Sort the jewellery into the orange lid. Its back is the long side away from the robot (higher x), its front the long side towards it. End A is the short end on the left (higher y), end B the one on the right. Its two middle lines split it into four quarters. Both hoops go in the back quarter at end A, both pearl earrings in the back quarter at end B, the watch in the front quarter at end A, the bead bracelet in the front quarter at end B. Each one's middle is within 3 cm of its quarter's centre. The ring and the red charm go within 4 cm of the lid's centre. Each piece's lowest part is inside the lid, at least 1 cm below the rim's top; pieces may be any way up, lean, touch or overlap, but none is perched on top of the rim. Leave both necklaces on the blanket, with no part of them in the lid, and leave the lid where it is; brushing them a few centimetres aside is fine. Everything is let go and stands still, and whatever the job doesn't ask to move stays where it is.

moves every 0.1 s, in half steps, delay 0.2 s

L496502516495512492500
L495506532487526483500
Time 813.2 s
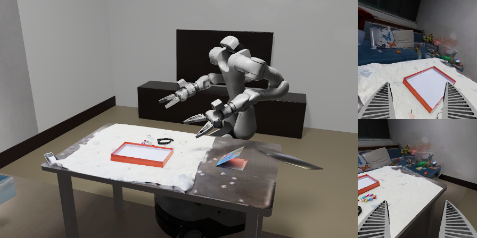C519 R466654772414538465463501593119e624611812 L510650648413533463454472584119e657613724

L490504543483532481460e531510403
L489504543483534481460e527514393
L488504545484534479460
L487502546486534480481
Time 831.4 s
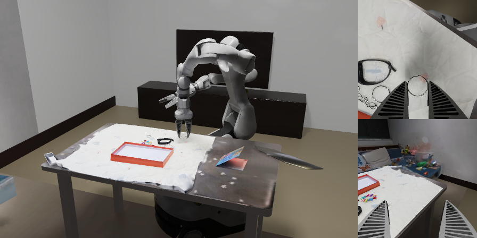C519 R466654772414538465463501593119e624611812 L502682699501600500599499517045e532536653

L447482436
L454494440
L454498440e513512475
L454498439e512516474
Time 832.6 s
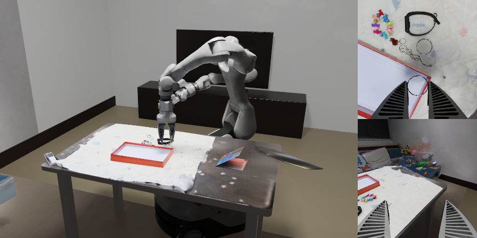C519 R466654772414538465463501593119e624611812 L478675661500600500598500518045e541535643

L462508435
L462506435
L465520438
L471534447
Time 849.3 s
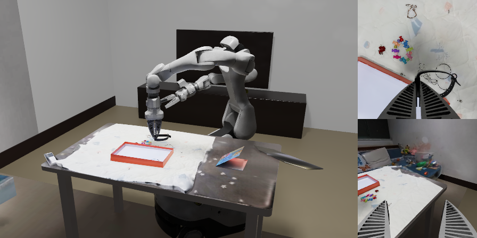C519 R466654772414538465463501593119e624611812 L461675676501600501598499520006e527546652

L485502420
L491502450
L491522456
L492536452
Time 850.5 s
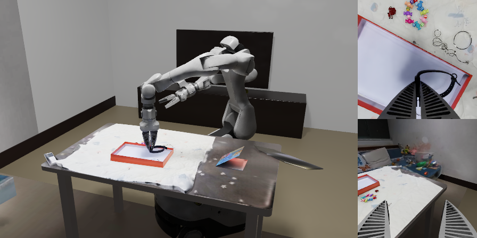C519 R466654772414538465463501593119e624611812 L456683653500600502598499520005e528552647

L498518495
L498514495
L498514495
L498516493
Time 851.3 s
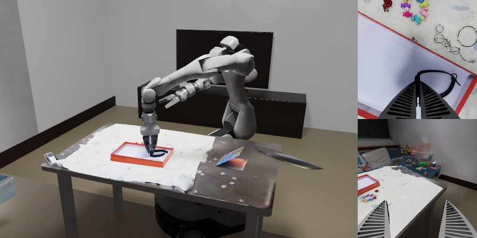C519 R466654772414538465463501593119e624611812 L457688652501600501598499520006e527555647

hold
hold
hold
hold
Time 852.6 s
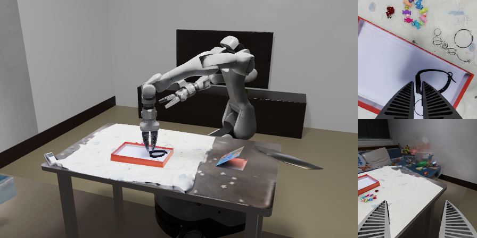C519 R466654772414538465463501593119e624611812 L456682654500600500598500518019e528550648

L513476569
L514490573
L516498574
L511500545
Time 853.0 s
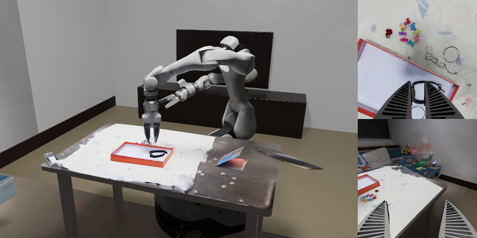C519 R466654772414538465463501593119e624611812 L458676666500600501598500518029e529545650

L513510545
L514516554
L517520557
L515518546
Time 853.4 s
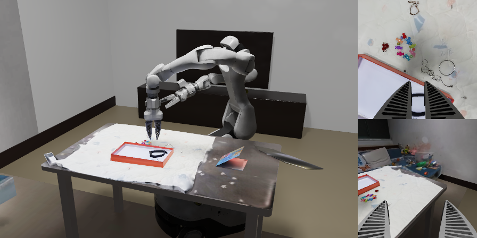C519 R466654772414538465463501593119e624611812 L460676677499600500598501518029e527545653

L514522533
L512526519e492524499
L510526512e493524495
L511524506
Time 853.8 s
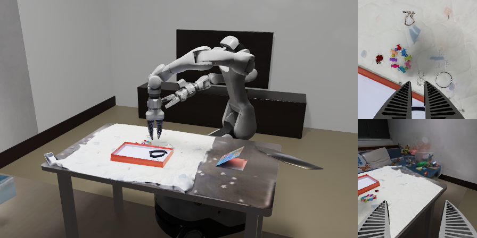C519 R466654772414538465463501593119e624611812 L461679685499600501598501517029e525546655

L507518505
L502514505
L501514503
L501512503
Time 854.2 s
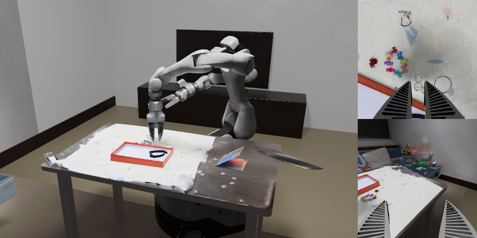C519 R466654772414538465463501593119e624611812 L462683687500600501598500517029e524550655

L501512503
L501508503
L500506500
L501502498
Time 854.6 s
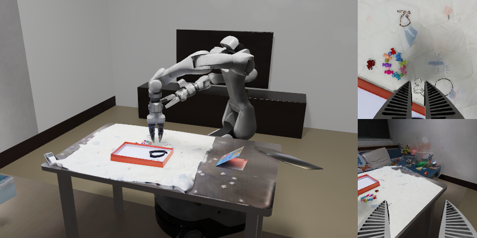C519 R466654772414538465463501593119e624611812 L462685687500600501598500517029e523551655

hold
hold
L500510500500500500500
L501518504
L499514502
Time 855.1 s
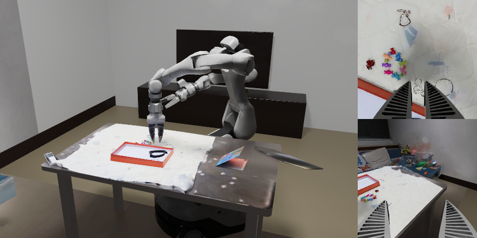C519 R466654772414538465463501593119e624611812 L462686687500600501598500518029e523552656

L499512502
L500512500
L500514500
L500516500
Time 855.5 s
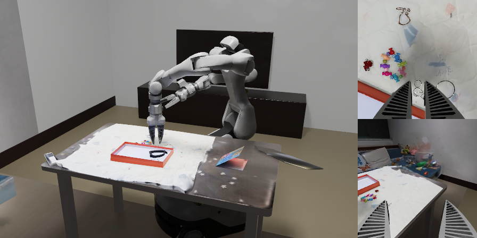C519 R466654772414538465463501593119e624611812 L462688688500600501598500518029e522553656

L500514500
L502512501
L500512500
L500510500
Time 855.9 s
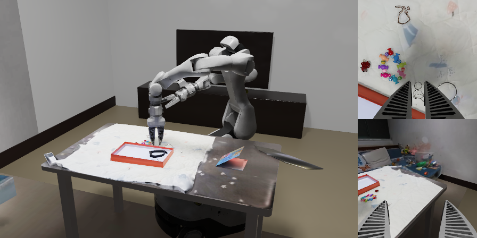C519 R466654772414538465463501593119e624611812 L462690688500600501598500518029e522555656

L501506498
L501504498
L501504498
hold
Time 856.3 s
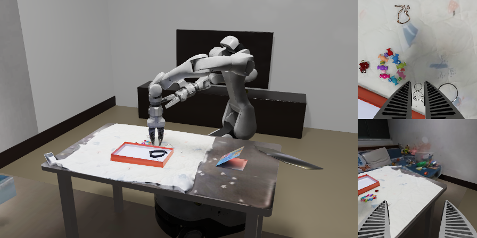C519 R466654772414538465463501593119e624611812 L462691688500600501598500518029e521555656

hold
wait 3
L500500500500500500480
L500500500500500500480
L502500501500500500491
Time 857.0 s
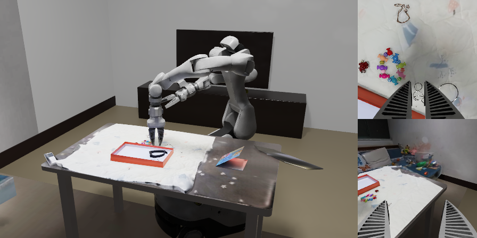C519 R466654772414538465463501593119e624611812 L462692688500600501598500518023e521556656

L502500501500500500495
L502500501500500500495
L502500501500500500494
hold
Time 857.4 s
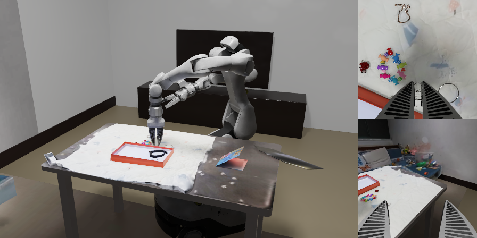C519 R466654772414538465463501593119e624611812 L462692688500600501598500518015e521556656

L503500499500500500504
hold
L501500498500500500490
hold
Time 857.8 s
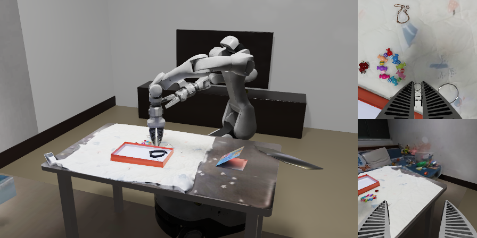C519 R466654772414538465463501593119e624611812 L462692688500600501599500517015e521556656

L500500500498500499504
L501468498
L501438498
L487420472
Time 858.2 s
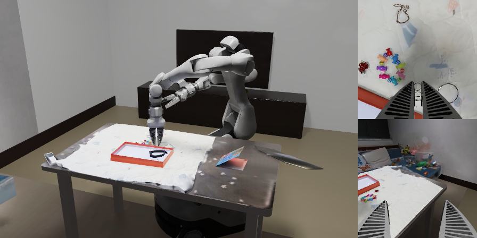C519 R466654772414538465463501593119e624611812 L462691688500600500599500517015e522555656

L472416447
L462444431
L462472431
L466490430e506510483
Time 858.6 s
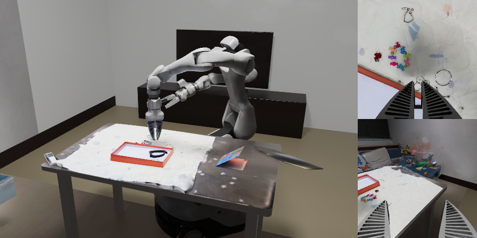C519 R466654772414538465463501593119e624611812 L460678681501600500598499517015e525547654

L477494458502500501490
L480500461502500501504
L474500450
L470500431
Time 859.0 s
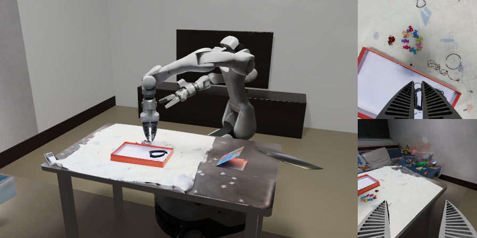C519 R466654772414538465463501593119e624611812 L455676669500600500598500518015e526548652

L482502457
L485518460
L482530457
L483532453e481528517
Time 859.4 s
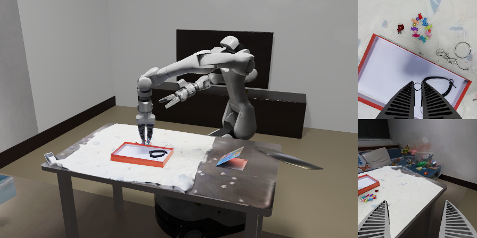C519 R466654772414538465463501593119e624611812 L450676659499600500598501518015e526550651

L486526467e482522519
L485524488
L494528500502502501490
L499530502
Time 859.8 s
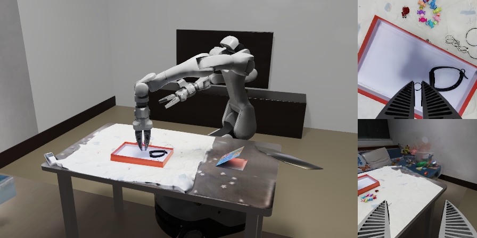C519 R466654772414538465463501593119e624611812 L447681650500600500598501518015e523555653

L499522502501500498504
L497518501
L499516502
L501514504
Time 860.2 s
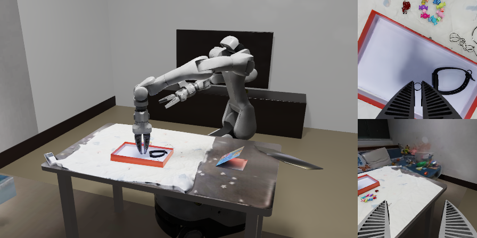C519 R466654772414538465463501593119e624611812 L446686650500600500598500518015e522559654

L499510504
L497510501e493498512
L496510501e493498512
L492502505
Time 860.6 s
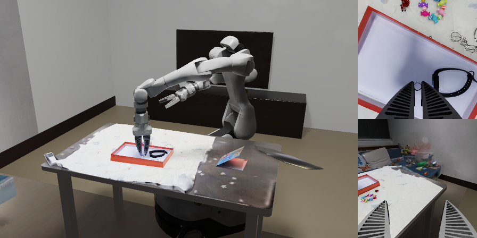C519 R466654772414538465463501593119e624611812 L447689649501600500598499518015e521560655

L493498508501502503514
L495498507501502503510
L498498506502500501506
L499498504
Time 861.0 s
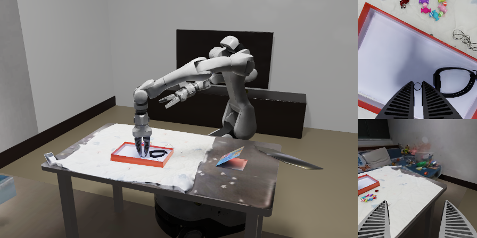C519 R466654772414538465463501593119e624611812 L446690649500600500598500517021e520560656

L499500504
L500500506
L501500504
hold
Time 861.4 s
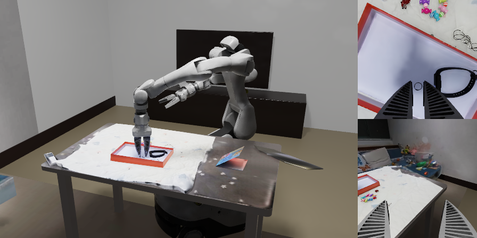C519 R466654772414538465463501593119e624611812 L446689649500600500598500518024e520560656

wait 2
L502468505
L504436506500502500500
L528424527499508502532
L552432551497514501532
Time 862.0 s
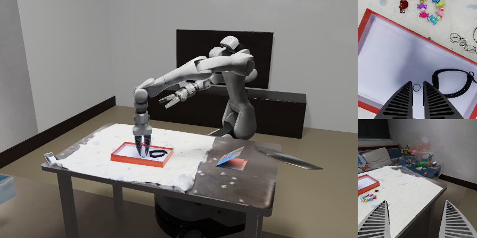C519 R466654772414538465463501593119e624611812 L447686651500600501599499516024e522558655

L558458556497514501519
L549480548499510502500
L550494544499508502500
L533496525
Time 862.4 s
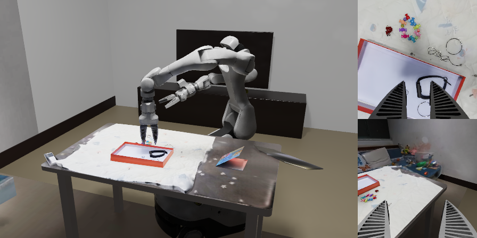C519 R466654772414538465463501593119e624611812 L456676662500600501600500507054e528545651

L535496526498506499500
L542498537498508499500
L550500548498510499500
L533500527
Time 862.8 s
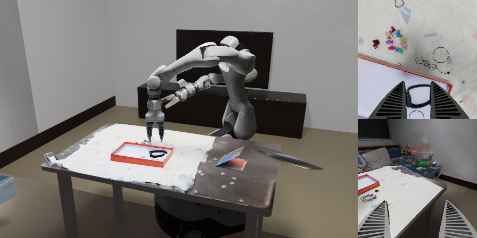C519 R466654772414538465463501593119e624611812 L464675670500600501600500502055e531541650

L532504529499506502500
L536510536499506502500
L541512540499508502500
L531510531497506501500e503506491
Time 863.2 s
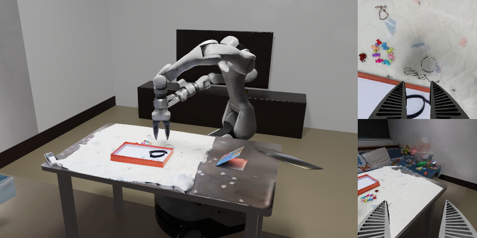C519 R466654772414538465463501593119e624611812 L472677678501600501600499496055e533538649

L516504514e503508491
L510516502
L507524498499502502500
L506524502
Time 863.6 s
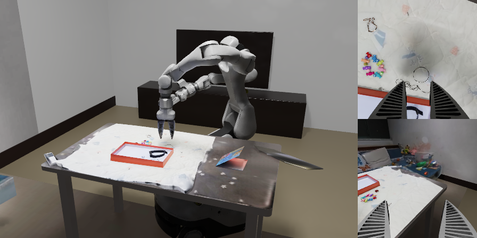C519 R466654772414538465463501593119e624611812 L478678684501600501600499493055e533539648

L504522499
L503518497
L503516497
L503516497
